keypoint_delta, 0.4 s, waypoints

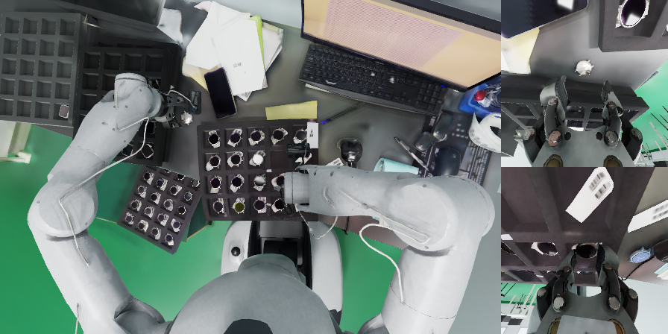R 23 965 -55, 0 100 1, 100 0 4, 37. L -382 913 166, 9 100 0, 1 0 -100, 60. Camera 991, -15 99 -1, 99 15 0

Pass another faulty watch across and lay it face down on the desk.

R518442507436474499417505499 L492476446610461504611462495
